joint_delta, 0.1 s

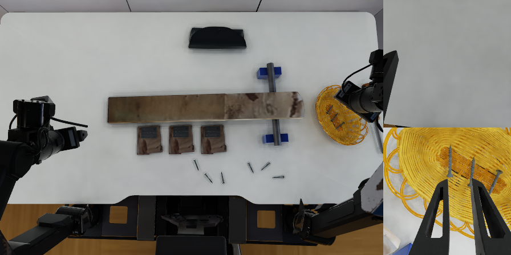R joints -11 112 -90 58 -4 24, 334 -406 98, 17 -12 -98, -59 -81 0, 18. L joints -5 84 -66 57 5 -16, 222 328 119, 25 6 -97, 21 -98 0, 94. Camera 151 2 840, 14 1 -99, 3 -100 0

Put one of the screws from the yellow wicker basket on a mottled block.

R503499529471502503501 L501498497503497502501
